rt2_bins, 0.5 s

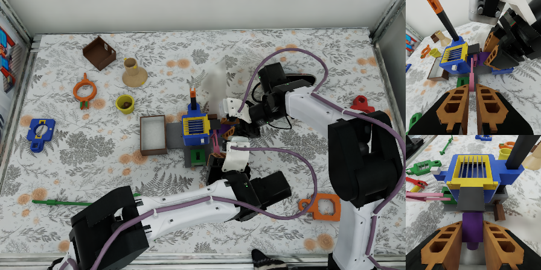R 380 -61 57, -8 78 -62, 100 9 -1, 28. L 286 -37 98, 81 24 -54, 9 -95 -30, 6. Camera 5 -2 845, 42 0 -91, -1 -100 -1

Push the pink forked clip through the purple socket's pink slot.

0 128 128 128 128 128 128 210 132 128 128 128 128 129 255
